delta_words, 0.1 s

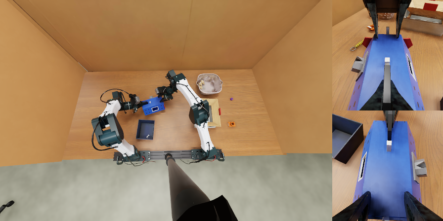R -44 769 378, -69 68 -27, -36 1 93, 43. L -161 765 337, 88 36 30, 32 -1 -95, 6. Camera 896, 0 94 35, 100 0 0

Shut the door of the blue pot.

R right 5 up 3 away 5 tipaway 1 cw 1 open 1 L left 6 up 1 away 1 tipnear 1 ccw 1 close 6
